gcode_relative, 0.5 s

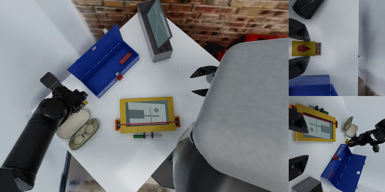R 169 -155 193, 57 60 -55, 73 -69 1, 51. L 501 207 16, 26 0 -96, 0 -100 0, 35. Camera 183 100 854, 13 -14 -98, -72 -69 0

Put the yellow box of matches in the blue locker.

T1 G91 G1 X0.0 Y0.0 Z0.0 A0.0 B0.0 C0.0 S52.4
T2 G91 G1 X-7.5 Y-8.8 Z78.6 A-0.6 B1.1 C-5.5 S0.0
